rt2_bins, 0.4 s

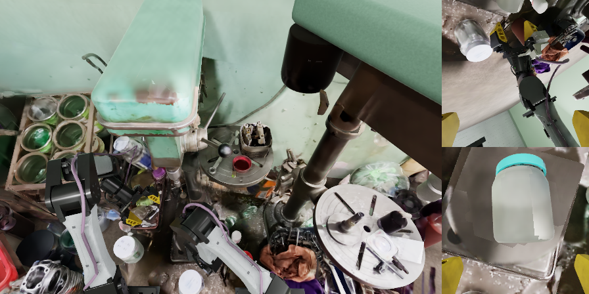R 229 6 145, 51 17 -84, 32 -95 0, 94. L 279 203 378, -28 -70 -66, 59 -67 46, 94. Camera -58 -57 1175, 63 -1 -77, 1 -100 2

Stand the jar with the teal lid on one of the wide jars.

0 148 133 95 128 127 128 0 128 128 128 128 128 128 0
